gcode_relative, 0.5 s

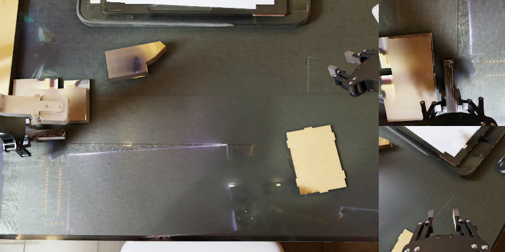R 453 -228 144, 54 46 -70, 65 -76 -1, 32. L 365 330 19, 1 -21 -98, -100 -5 0, 15. Camera 151 15 856, 27 2 -96, 1 -100 -2

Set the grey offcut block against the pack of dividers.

T1 G91 G1 X0.0 Y0.0 Z0.0 A0.0 B0.0 C0.0 S32.2
T2 G91 G1 X-0.6 Y0.7 Z6.7 A0.1 B-0.1 C-0.1 S22.7
